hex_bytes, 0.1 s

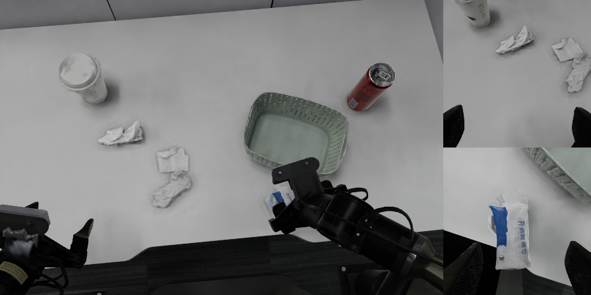R 143 724 90, -10 97 23, 90 -1 43, 65. L -262 628 51, 12 77 62, 96 8 -28, 87. Camera 859, 0 96 26, 100 0 0

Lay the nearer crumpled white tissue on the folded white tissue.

82785C7FD7CF81288663B8418478937A477F87629F
